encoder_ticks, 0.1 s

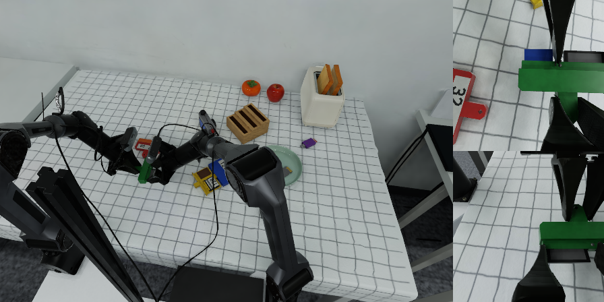R joints 41 120 -78 69 46 -101, 258 130 77, -15 76 -64, 99 13 -8, 54. L joints 5 95 -50 -41 60 109, 268 194 71, -1 -55 -83, -99 -13 10, 20. Camera -158 -172 766, 61 9 -78, 16 -99 1
2511,3414,1155,2838,2576,902,54,2105,3132,1483,1579,2728,3294,20

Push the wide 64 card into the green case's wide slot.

2494,3401,1179,2841,2590,882,55,2106,3132,1482,1579,2727,3293,0
